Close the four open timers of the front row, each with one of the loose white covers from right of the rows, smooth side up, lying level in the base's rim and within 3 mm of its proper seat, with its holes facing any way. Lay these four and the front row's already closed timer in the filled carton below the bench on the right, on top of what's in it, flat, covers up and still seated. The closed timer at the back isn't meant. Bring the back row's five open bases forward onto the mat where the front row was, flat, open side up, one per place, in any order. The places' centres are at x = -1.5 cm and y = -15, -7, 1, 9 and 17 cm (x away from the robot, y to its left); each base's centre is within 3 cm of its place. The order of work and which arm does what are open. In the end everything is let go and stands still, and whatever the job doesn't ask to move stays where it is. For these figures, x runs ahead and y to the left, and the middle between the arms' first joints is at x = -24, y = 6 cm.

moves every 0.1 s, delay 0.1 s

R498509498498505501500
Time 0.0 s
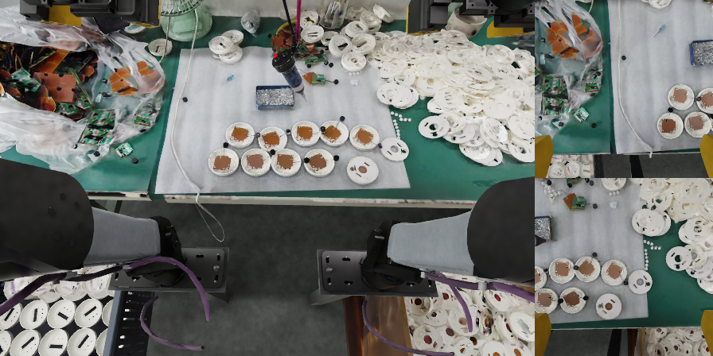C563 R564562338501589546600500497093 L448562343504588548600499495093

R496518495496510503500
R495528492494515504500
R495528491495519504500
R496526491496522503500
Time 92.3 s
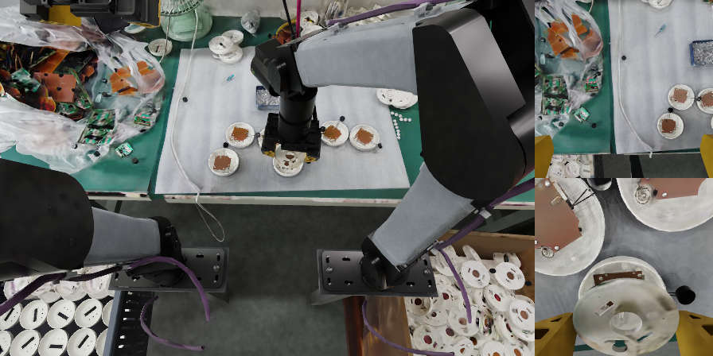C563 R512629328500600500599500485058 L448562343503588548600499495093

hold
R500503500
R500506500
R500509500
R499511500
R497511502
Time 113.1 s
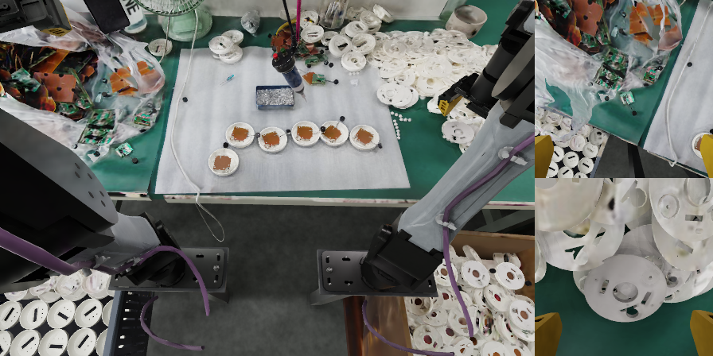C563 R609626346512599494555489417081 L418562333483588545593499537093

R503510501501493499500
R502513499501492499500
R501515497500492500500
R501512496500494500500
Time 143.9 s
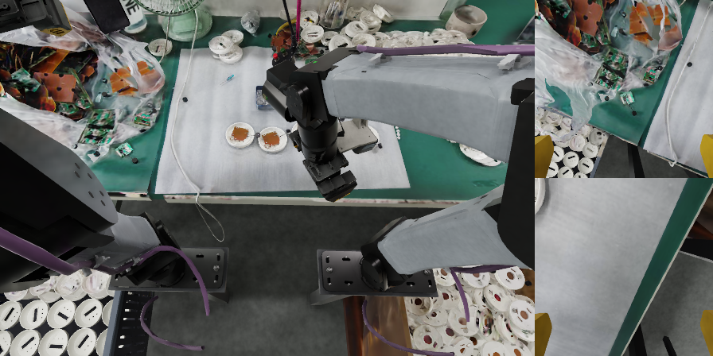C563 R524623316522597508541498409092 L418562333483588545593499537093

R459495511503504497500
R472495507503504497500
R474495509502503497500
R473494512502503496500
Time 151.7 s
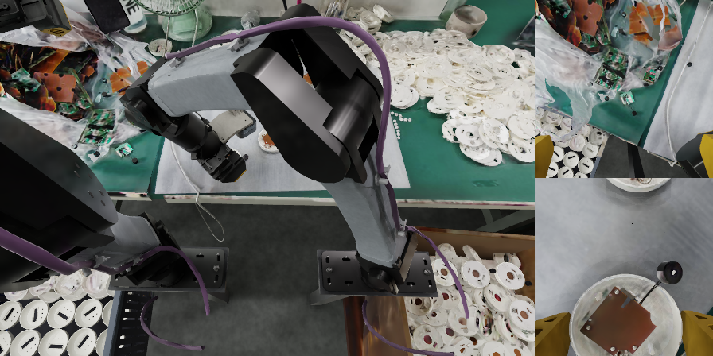C563 R479631327529594520565496424065 L418562333483588545593499537093

R497506498501499502490
R499506497
R499508496
R500511496
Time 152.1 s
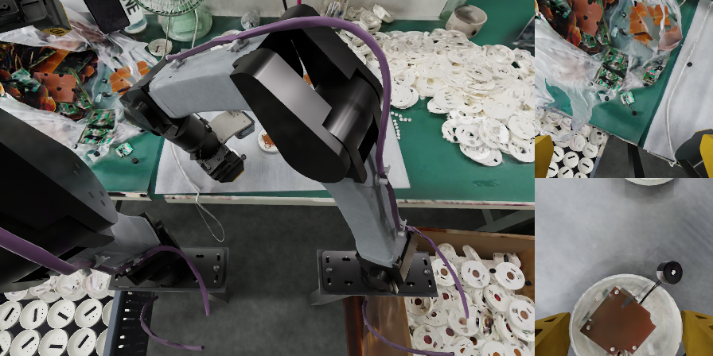C563 R478632327527594521565498424065 L418562333483588545593499537093

R501513496
R501512495
R502510495
R502507495
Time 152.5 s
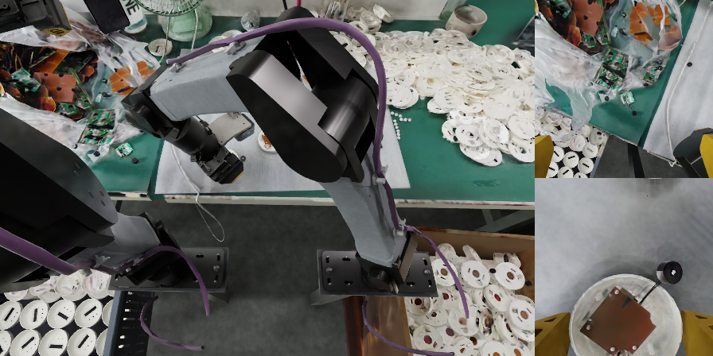C563 R477634328527594521565499424065 L418562333483588545593499537093

R502506495
R502505495
R502505495
R502504495
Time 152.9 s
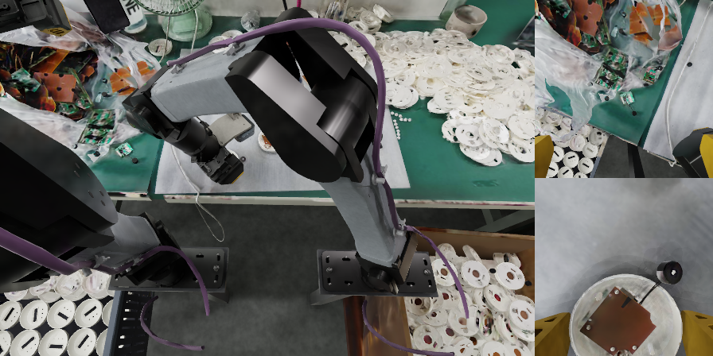C563 R478634327527594521565499424065 L418562333483588545593499537093

R500502496
R500501498
hold
hold
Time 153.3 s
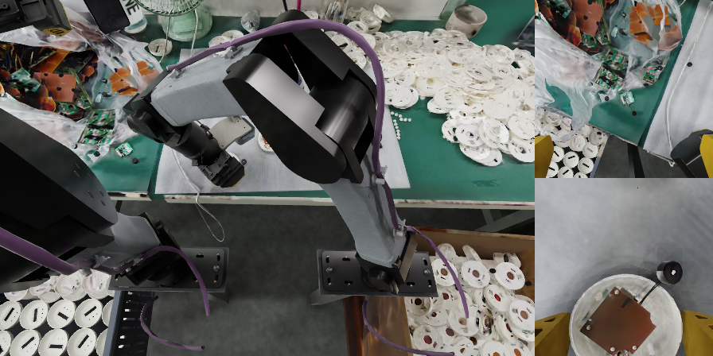C563 R478635326527594521565498424065 L418562333483588545593499537093

hold
hold
R500500500500500500529
R500500500500500500529
R500499500500500500521
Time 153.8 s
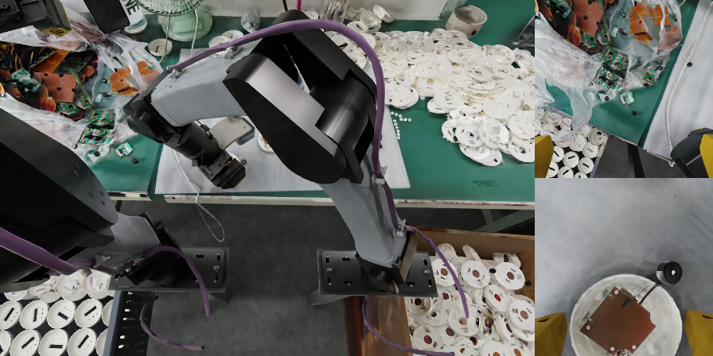C563 R478635326527594521565498424092 L418562333483588545593499537093

hold
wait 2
R500490500500500500491
R500480500500500500491
R507462501501499500494
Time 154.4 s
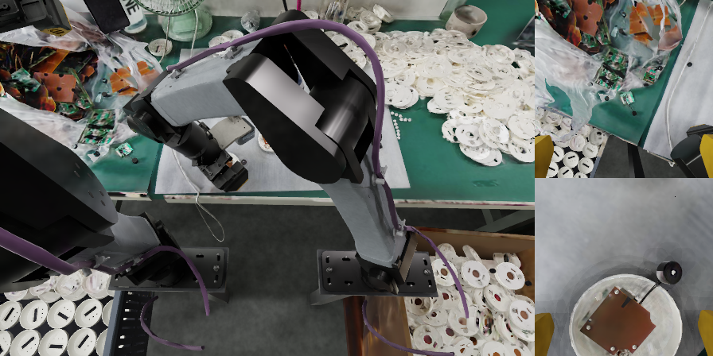C563 R478635326527594521565498424084 L418562333483588545593499537093

R513445502
R526447506503498499500
R536455509506497498500
R536471509505498497500
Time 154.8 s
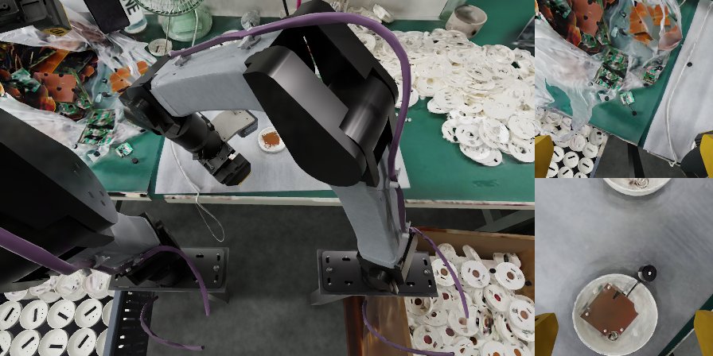C563 R482625327526594523567499426084 L418562333483588545593499537093

R542484509504498494500
R541487512505497494500
R539487514506496496500
R537483520508496498500
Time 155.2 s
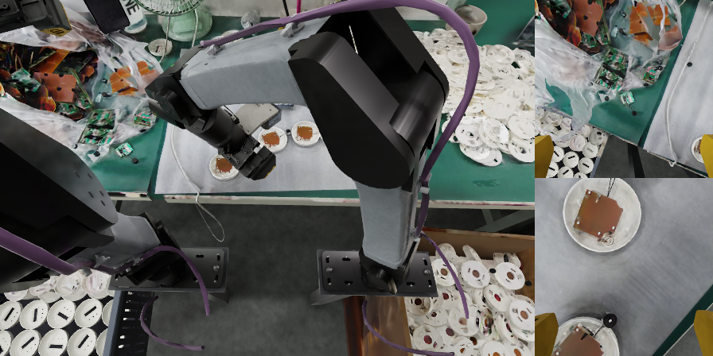C563 R496624327535591524568493427084 L418562333483588545593499537093

R535483525510495499500
R535484526510495499500
R535486530510495498500
R533485533510494498500
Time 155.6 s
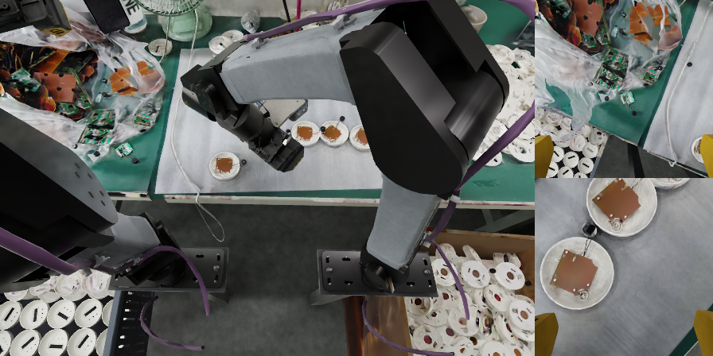C563 R509622332537588529570493429084 L418562333483588545593499537093

R526486530510495499500
R524488531510494498500
R522489531510494498500
R520490530509495499500
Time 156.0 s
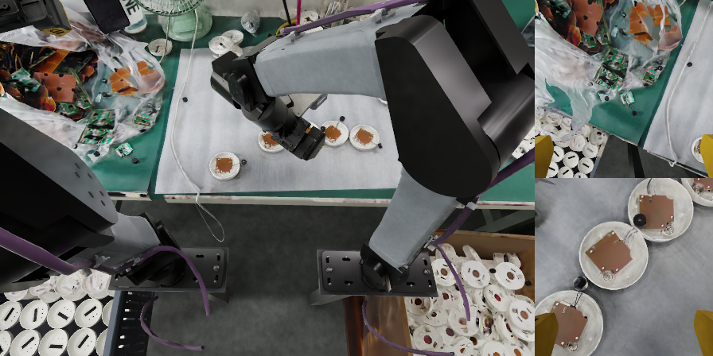C563 R518623339539586534573493432084 L418562333483588545593499537093

R515494526509496500500
R508497522508497501500
R504499519508498502500
R502499518508499502500
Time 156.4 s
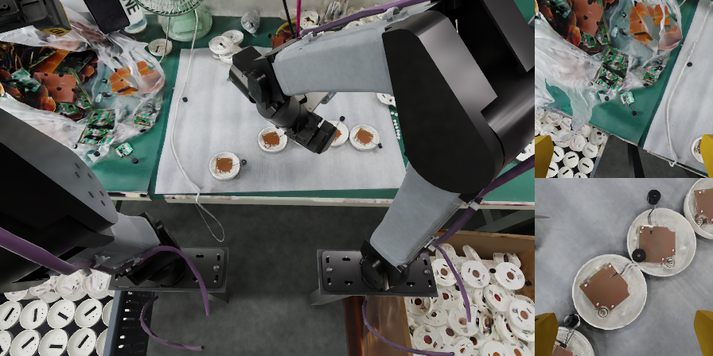C563 R522625343540584536575493434084 L418562333483588545593499537093

R502500516507500502500
R502498514506500501500
R501500512505500501500
R501502510504501501500
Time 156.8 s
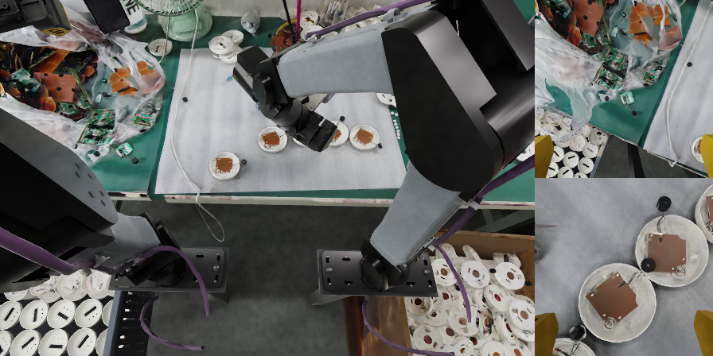C563 R523626346538584539576496435084 L418562333483588545593499537093

R501505509504501500500
R502506509504501500500
R502504508504501500500
R502500508504501500500
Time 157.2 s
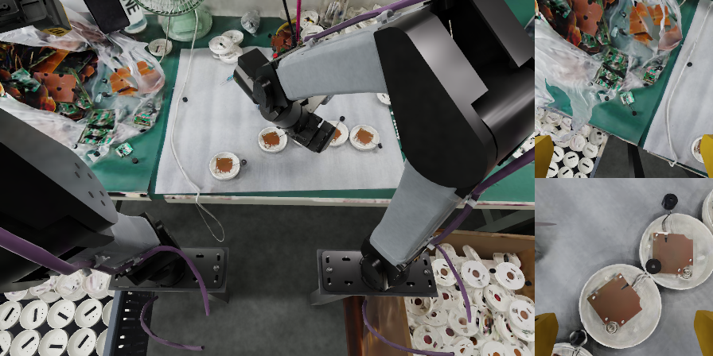C563 R523628346538584539576496435084 L418562333483588545593499537093

R501498509504501501500
R502498508503501501500
R502498508503501500500
R502498507503501500500
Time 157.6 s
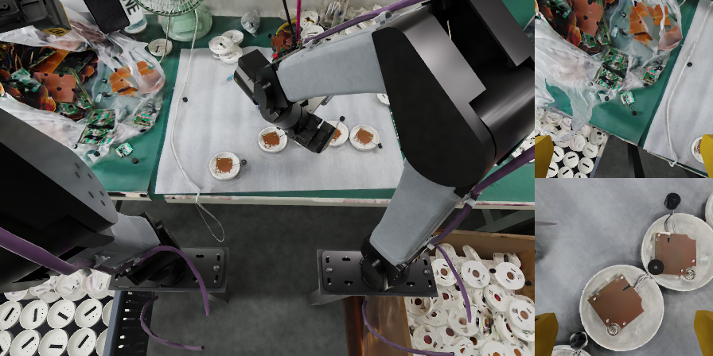C563 R523628346538583540576497435084 L418562333483588545593499537093

R501498506
R500498505
R501499503
hold
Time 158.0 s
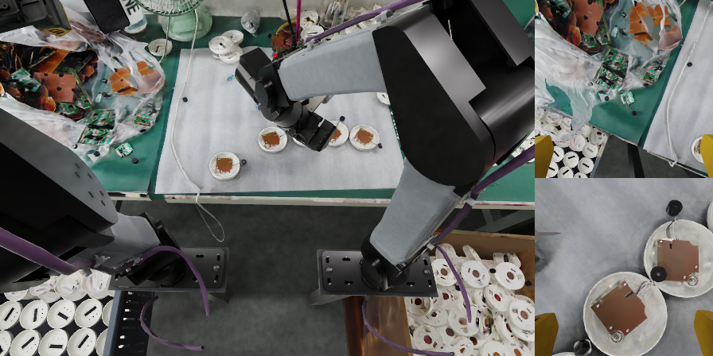C563 R523628348538583541576498434084 L418562333483588545593499537093

hold
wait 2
R500503500
R500506500
R501509500
